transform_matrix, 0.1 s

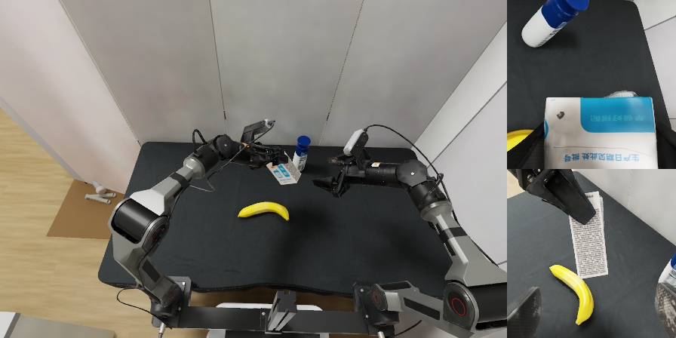R 290 -133 306, 42 71 -56, 84 -54 -5, 82. L 353 -2 263, 30 -70 -64, -27 -71 65, 62. Camera -139 47 940, 56 2 -83, 3 -100 -1
right matrix: 0.341 0.842 0.419 0.290 0.453 -0.537 0.712 -0.133 0.824 -0.053 -0.564 0.306; gripper: 0.082
left matrix: 0.915 -0.265 0.305 0.353 0.028 -0.712 -0.702 -0.002 0.403 0.651 -0.644 0.263; gripper: 0.062

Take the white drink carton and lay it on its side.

right matrix: 0.306 0.878 0.369 0.295 0.469 -0.476 0.744 -0.121 0.828 -0.055 -0.557 0.309; gripper: 0.081
left matrix: 0.915 -0.277 0.293 0.352 0.034 -0.672 -0.739 -0.008 0.402 0.687 -0.606 0.280; gripper: 0.058
